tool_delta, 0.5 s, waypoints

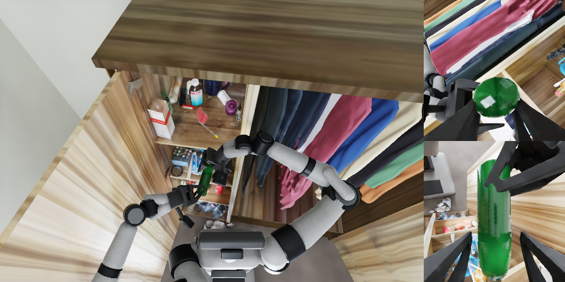R -31 795 365, -55 81 -22, -84 -52 16, 61. L -51 804 305, 81 34 48, -52 80 30, 36. Camera 860, -1 84 54, 100 2 0

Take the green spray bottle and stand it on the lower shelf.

R501499502500500500460 L500500500500500500489
